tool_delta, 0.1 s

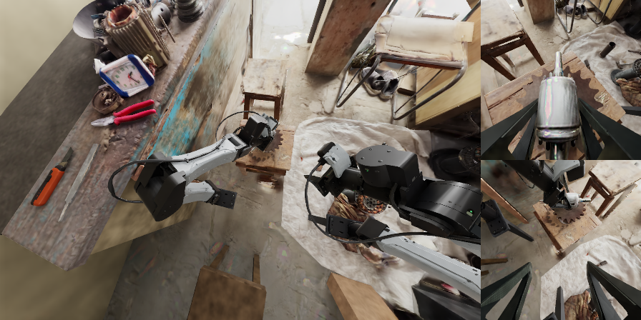R 197 453 103, -44 77 46, 72 0 70, 81. L 56 577 297, 49 71 50, 71 0 -70, 54. Camera 683, -11 95 30, 99 11 0

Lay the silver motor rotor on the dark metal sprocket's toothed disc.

R500500500500500500499 L502500504500504500459
